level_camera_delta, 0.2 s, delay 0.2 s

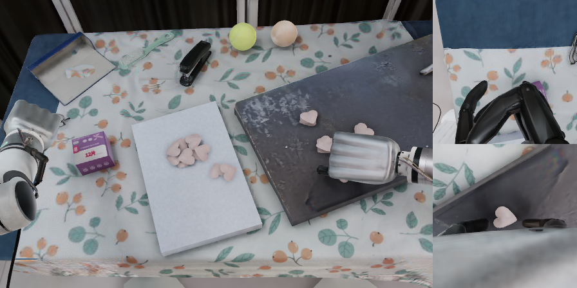R 191 698 342, -5 98 18, -99 -7 13, 44, tips -14 92 126, -24 130 141, -27 82 85, -45 82 84, -55 84 62. L -387 635 366, -12 99 -13, 6 13 99, 52, tips 31 87 124, 48 130 135, 39 81 78, 58 80 75, 65 81 53. Camera 740, -6 86 51, 100 7 0

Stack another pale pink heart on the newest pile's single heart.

R464467508493513507507t500500500i500499500m500500500r500500500l500500500 L500500500500500500503t500500500i500500500
